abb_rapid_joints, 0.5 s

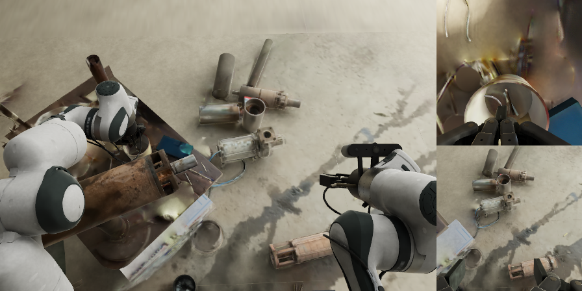R joints -2 -64 -10 -163 -6 127 -6, 348 -364 390, 47 1 -88, -2 -100 -2, 89. L joints 14 32 -17 -109 15 138 -44, 626 291 82, -1 2 -100, 54 -84 -2, 2. Camera 71 -13 1158, 44 -3 -90, -3 -100 1
T_ROB_R: MoveAbsJ [-1.7,-63.8,-10.4,-163.4,-5.7,127.4,-5.6], vmax, fine, tool0;
T_ROB_R: g_MoveTo 88.7;
T_ROB_L: MoveAbsJ [14.4,31.7,-17.0,-109.0,14.6,137.8,-44.1], vmax, fine, tool0;
T_ROB_L: g_MoveTo 2.1;

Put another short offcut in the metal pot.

T_ROB_L: MoveAbsJ [14.2,33.8,-16.8,-109.9,14.8,141.0,-44.5], vmax, fine, tool0;
T_ROB_L: g_MoveTo 0.0;
